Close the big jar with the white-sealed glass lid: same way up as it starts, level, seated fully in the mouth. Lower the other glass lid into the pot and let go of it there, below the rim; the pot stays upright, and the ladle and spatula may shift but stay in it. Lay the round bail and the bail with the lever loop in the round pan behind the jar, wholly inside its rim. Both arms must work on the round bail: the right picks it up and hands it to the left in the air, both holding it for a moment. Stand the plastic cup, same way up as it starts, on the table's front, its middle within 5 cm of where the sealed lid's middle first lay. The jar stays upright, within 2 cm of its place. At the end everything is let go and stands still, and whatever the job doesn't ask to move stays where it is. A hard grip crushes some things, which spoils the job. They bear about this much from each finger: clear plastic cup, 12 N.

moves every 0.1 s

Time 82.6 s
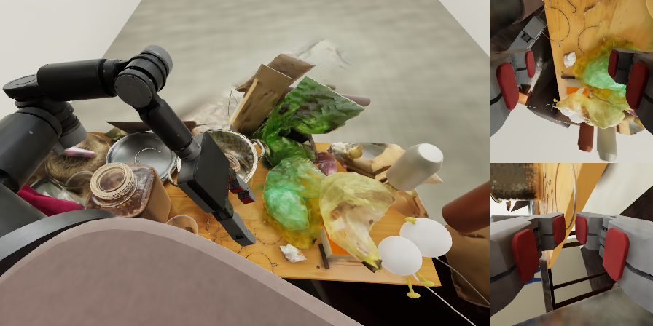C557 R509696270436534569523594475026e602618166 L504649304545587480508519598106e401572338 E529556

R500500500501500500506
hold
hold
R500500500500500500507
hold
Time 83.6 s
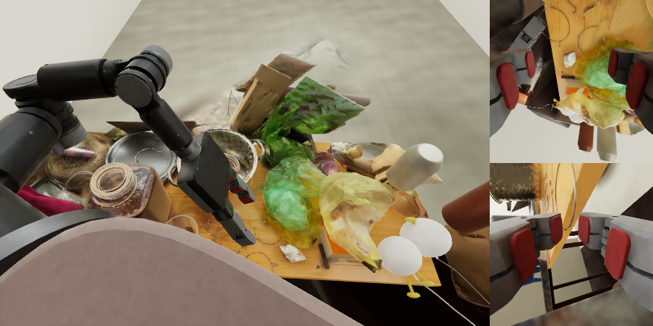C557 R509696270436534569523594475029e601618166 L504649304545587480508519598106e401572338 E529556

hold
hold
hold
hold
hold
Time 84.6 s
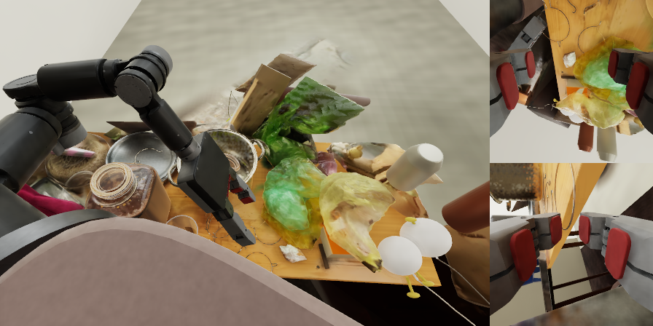C557 R509696270437534569523594475029e601618166 L504649304545587480508519598106e401572338 E529556

hold
hold
R500500500500500500506
hold
hold
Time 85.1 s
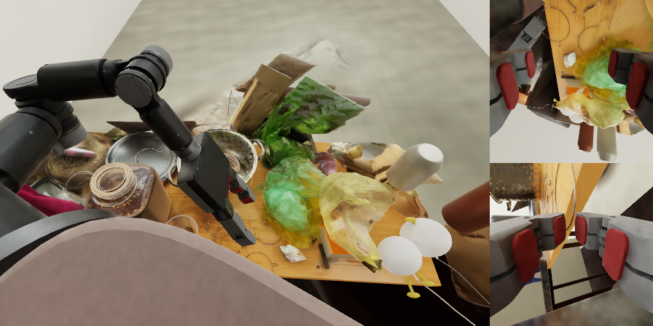C557 R509696270437534569523594475024e601618166 L504649304545587480508519598106e401572338 E529556

R500500500500500500505
hold
hold
hold
R500500500500500500505
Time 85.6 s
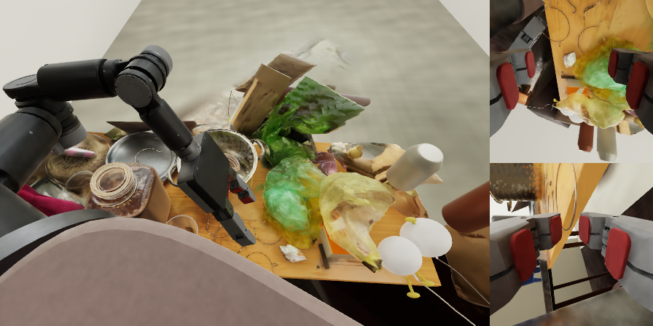C557 R509696271437534570523594475028e601618166 L504649304545587480508519598106e401572338 E529556

hold
hold
R500501500500500500507
hold
hold
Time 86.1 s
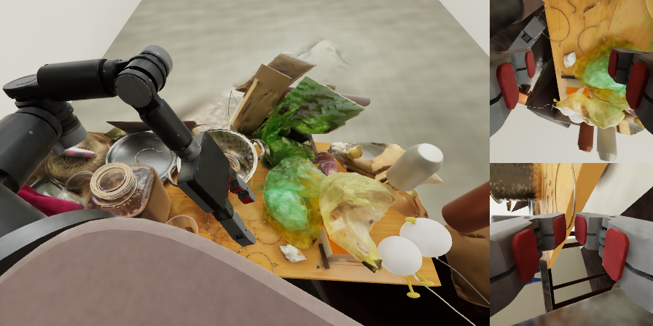C557 R509696270436534569523594475025e601618166 L504649304545587480508519598106e401572338 E529556

R500500500500500500507
hold
hold
hold
hold
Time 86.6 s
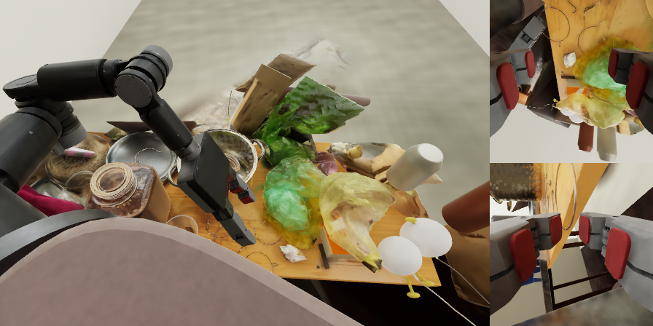C557 R509696270437534569523594475026e601618166 L504649304545587480508519598106e401572338 E529556

hold
R499500501
R498500501
R498500501500500500490
R498500502500500500494e491501494
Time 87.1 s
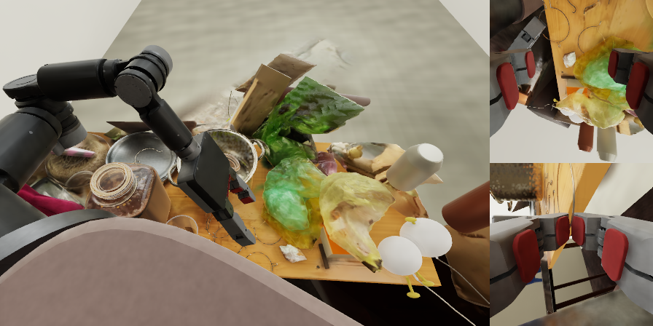C557 R508695271436533569523594476017e601618166 L504649304545587480508519598106e401572338 E529556

R498500501e491500493
R499501500500500499492
R500500500500500500493
hold
hold
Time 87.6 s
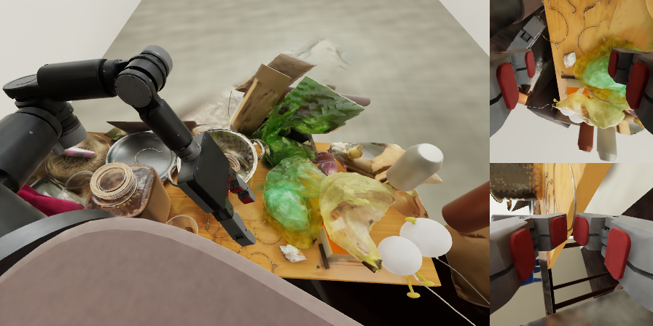C557 R508696271436534569523594476011e599618165 L504649304545587480508519598106e401572338 E529556

hold
hold
hold
hold
hold
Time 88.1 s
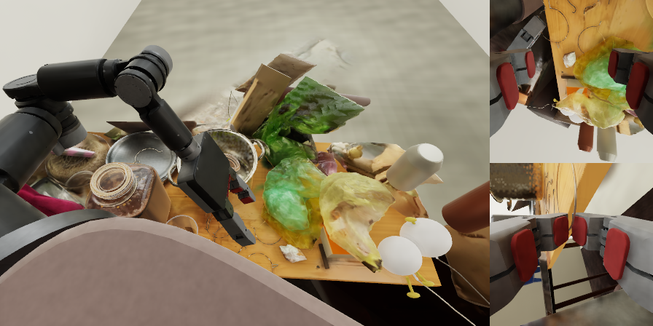C557 R508696271436534569523594476011e599618164 L504649304545587480508519598106e401572338 E529556

hold
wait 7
R500496500
R500490499
R500482500503501502500
R500476501506501505500
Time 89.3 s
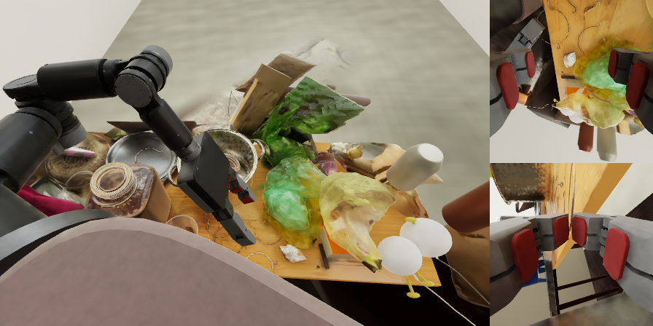C557 R508689272436530571520595478011e599617162 L504649304545587480508519598106e401572338 E529556

R500478501506500505500
R500481501505499504500
R500489501503499502500
R500498500e494500495
Re493500494
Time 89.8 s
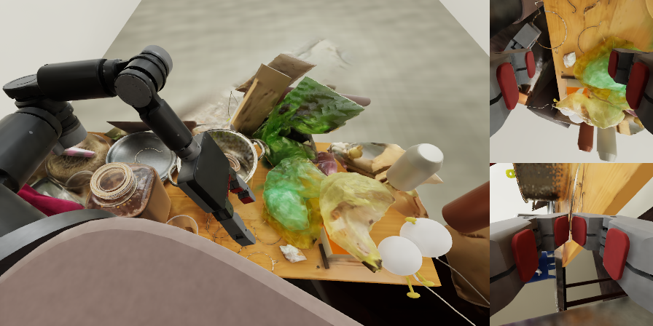C557 R508683272434522572516597485011e601617163 L504649304545587480508519598106e401572338 E529556

hold
hold
hold
hold
hold
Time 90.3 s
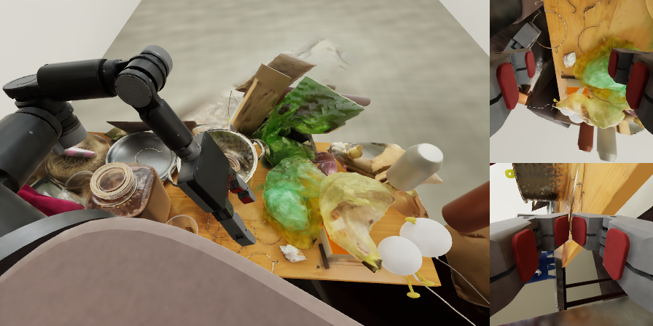C557 R508683272434523572516597484011e601617162 L504649304545587480508519598106e401572338 E529556

hold
hold
R500488502
R500477503
R500468504
R500465505
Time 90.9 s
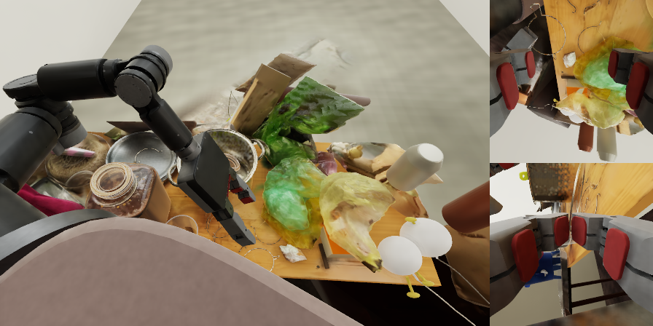C557 R507678272434522571516597484011e603621157 L503655302545587480507519598106e400578335 E529556

R499466510502501503500
R498469514505501506500
R498477516507500508500
R498482517508500508500
R499491510505500504500e493505511
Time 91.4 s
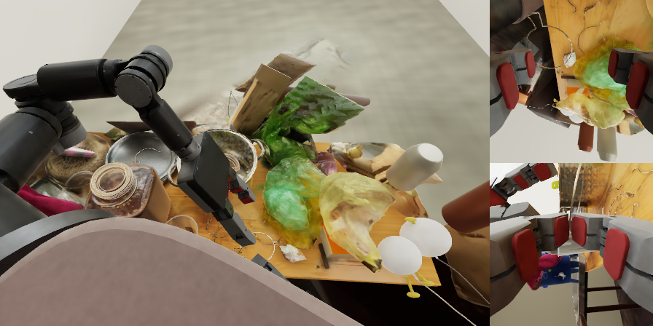C557 R506666278432508573506600494011e604622162 L503655302545587480507519598106e400578335 E529556

R499499502e492502499
hold
hold
hold
L502507498500500500460
L505513497500500500460
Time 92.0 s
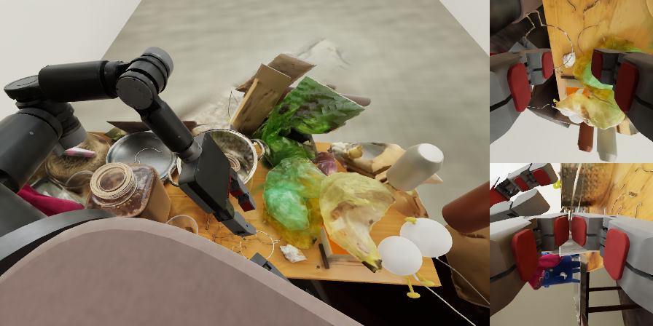C557 R506666279432507573505600495011e603623162 L504656302545587480507519598062e400579335 E529556

L505518496498500500486
L506521495496500499479
L506522495496499499511
L506522495496499500500
L506520495
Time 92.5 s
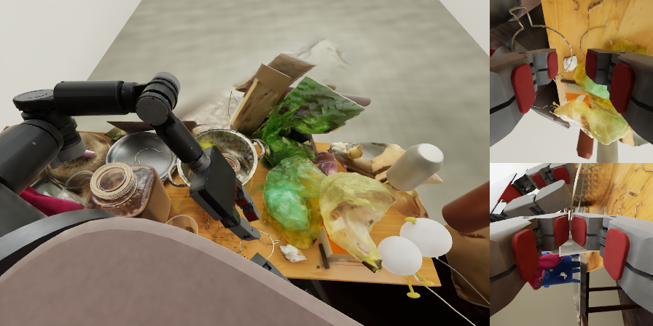C557 R506666279432507573505600495011e602623162 L508667300546585476506524597045e401585333 E529556

L507517494
L508515494
L508515495
L504509497
L501503499
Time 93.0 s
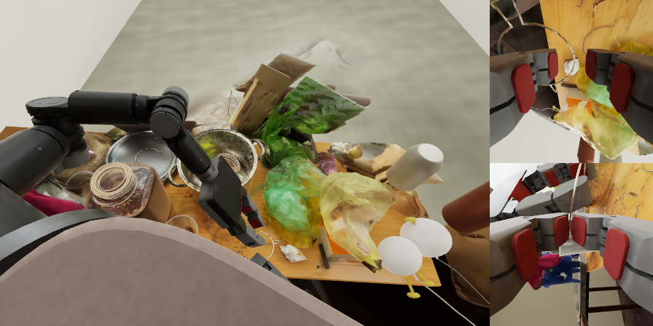C557 R506666279432507573505600495011e602623162 L511673298546585475506525597044e404588332 E529556

hold
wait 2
L499500500500500500488
L499500500500500500488
L500500500500500500491
L500501501500500500488
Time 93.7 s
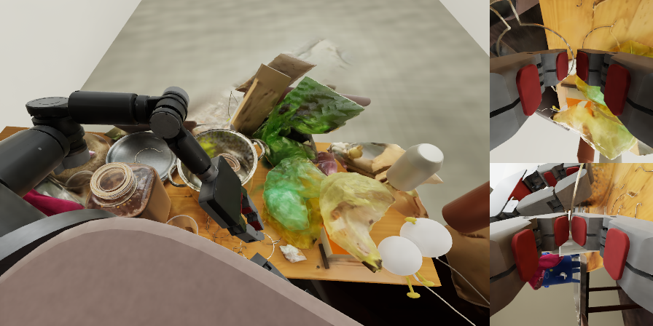C557 R506666279432507573505600495011e602623162 L511673298546585475506524597021e404588331 E529556

L499501500500500500493
L499500500500500499493
L500500500500500500494
hold
hold
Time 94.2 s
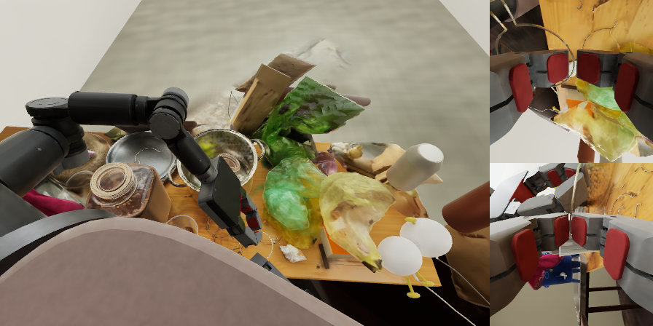C557 R506666279432507573505600495011e602623162 L510674297546585475506524597006e404588331 E529556

hold
hold
hold
hold
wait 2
R500500500500500500506
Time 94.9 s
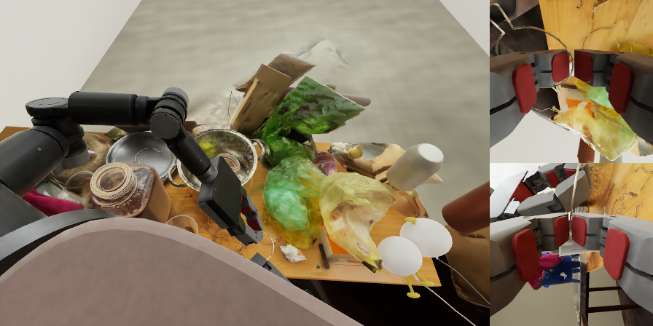C557 R506666279432507573505600495013e602623162 L510674297546585475506524597007e404588331 E529556

R500500500500500500506
hold
hold
hold
hold
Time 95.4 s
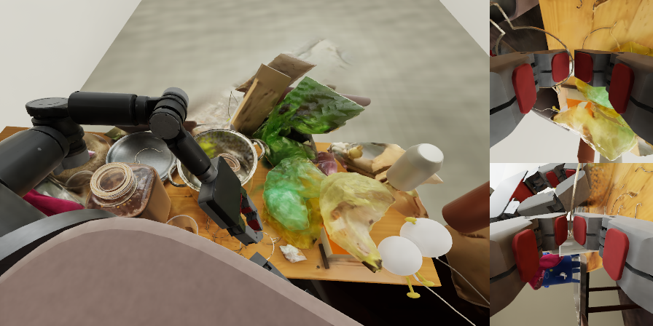C557 R506666279432507573505600495015e602623162 L510674297546585475506524597007e404588331 E529556

hold
hold
R500500500500500500505
hold
hold
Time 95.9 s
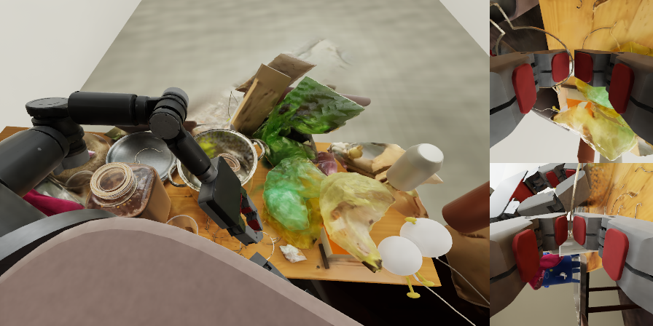C557 R506666279432507573505600495015e602623162 L510674297546585475506524597007e404588331 E529556

hold
hold
hold
hold
hold
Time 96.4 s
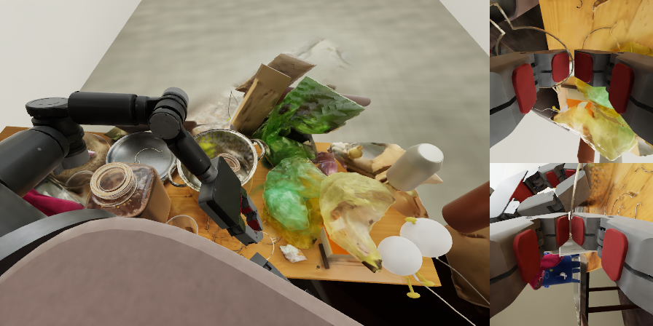C557 R506666279432507573505600495014e602623162 L510674297546585475506524597007e404588331 E529556

hold
hold
hold
hold
hold
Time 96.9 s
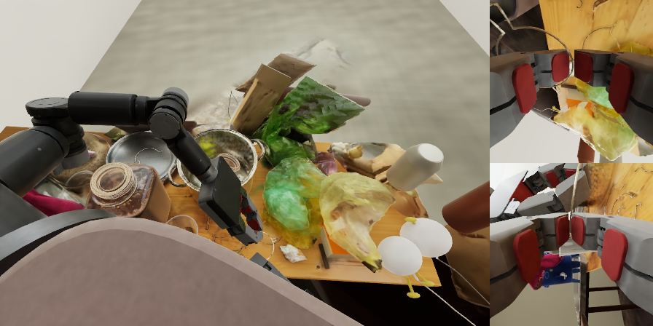C557 R506666279432507573505600495016e602623162 L510674297546585475506524597007e404588331 E529556

hold
hold
hold
hold
hold
